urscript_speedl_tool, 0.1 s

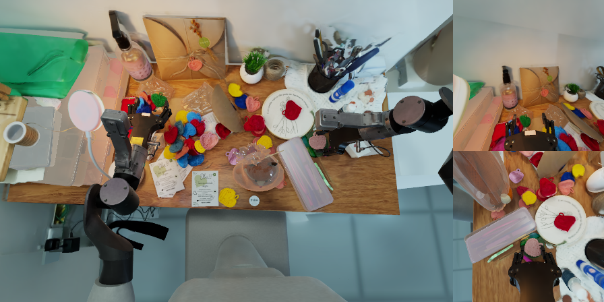R 264 711 187, -44 90 3, 7 0 100, 45. L -201 635 267, 12 29 95, 99 0 -12, 71. Camera 756, -1 98 22, 100 1 0

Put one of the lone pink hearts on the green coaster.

speedl(in_tool([-0.029, 0.002, 0.019, 0.00, -0.04, 0.00]), a=5) # right
rq_move(114) # right
speedl(in_tool([0.000, 0.000, 0.000, 0.00, 0.00, 0.00]), a=5) # left
rq_move(0) # left
